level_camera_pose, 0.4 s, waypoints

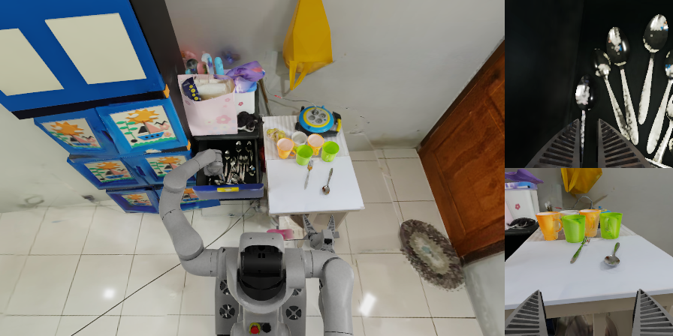R 277 1243 477, 4 36 93, 100 2 -5, 119. L -278 1462 842, -21 94 28, 97 17 16, 21. Camera 1290, -2 86 52, 100 2 0
R569811369504536593600502495119 L430866461479594528597517516021

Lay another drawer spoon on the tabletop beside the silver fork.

L430867460479594528597517517022
